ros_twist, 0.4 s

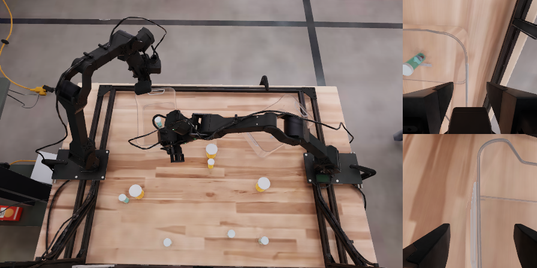R 62 162 124, 5 71 -70, 97 14 21, 41. L 314 239 126, -8 -19 -98, 98 15 -11, 43. Camera -302 8 1034, 40 1 -92, 2 -100 0

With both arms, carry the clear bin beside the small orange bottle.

right_twist: {linear: {x: 0.012, y: 0.037, z: -0.096}, angular: {x: 0.00, y: 0.00, z: 0.00}}
right_gripper: {position: 0.038}
left_twist: {linear: {x: -0.006, y: -0.006, z: -0.096}, angular: {x: 0.00, y: 0.00, z: 0.00}}
left_gripper: {position: 0.039}
